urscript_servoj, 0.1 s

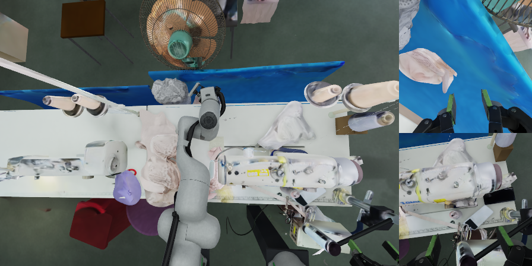R joints -4 -63 -9 -161 -4 127 -6, 347 -313 395, 49 0 -87, -1 -100 0, 88. L joints -8 80 -1 -44 9 159 -70, 907 125 1, 57 -4 -82, 67 -55 50, 44. Camera 625 113 912, 6 9 -99, 0 -100 -9
servoj([-0.0614, -1.1077, -0.1491, -2.8125, -0.0737, 2.2158, -0.0997]) # right
rq_move(0) # right
servoj([-0.1339, 1.3911, -0.0184, -0.7720, 0.1567, 2.7726, -1.2175]) # left
rq_move(126) # left

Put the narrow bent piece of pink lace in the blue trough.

servoj([-0.1398, 1.2441, -0.0046, -0.9845, 0.1613, 2.8351, -1.2387]) # left
rq_move(125) # left
